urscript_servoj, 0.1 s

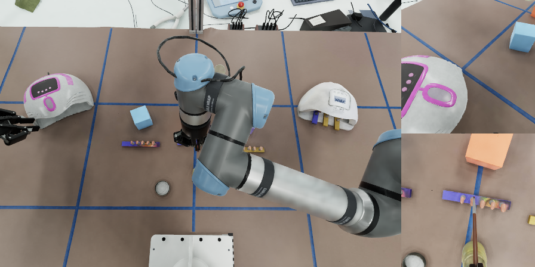R joints 31 -37 93 -111 119 56, 383 -14 152, -18 -3 -98, 17 -99 0, 5. L joints -54 -81 -91 -174 -118 -21, 459 523 129, 39 -46 -80, -77 -64 0, 35. Camera 187 -15 796, 35 -2 -94, 0 -100 2
servoj([0.5395, -0.6470, 1.6174, -1.9313, 2.0798, 0.9713]) # right
rq_move(239) # right
servoj([-0.9397, -1.4117, -1.5835, -3.0422, -2.0674, -0.3605]) # left
rq_move(154) # left

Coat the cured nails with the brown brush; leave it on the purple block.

servoj([0.5200, -0.6575, 1.6457, -1.9393, 2.0685, 0.9888]) # right
rq_move(254) # right
rq_move(155) # left
